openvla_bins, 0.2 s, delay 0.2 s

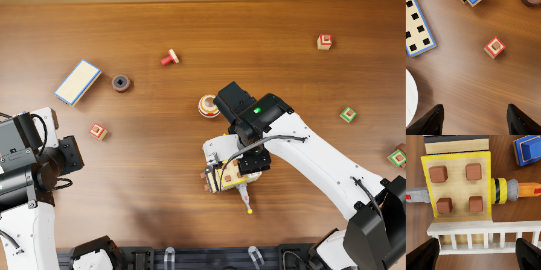R 100 48 810, 0 32 95, -23 -92 31, 64. L -299 35 735, -14 -18 97, 96 -28 8, 51. Camera 903, 0 -31 -95

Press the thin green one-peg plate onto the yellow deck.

138 118 132 128 132 138 140 128 128 128 128 128 128 139
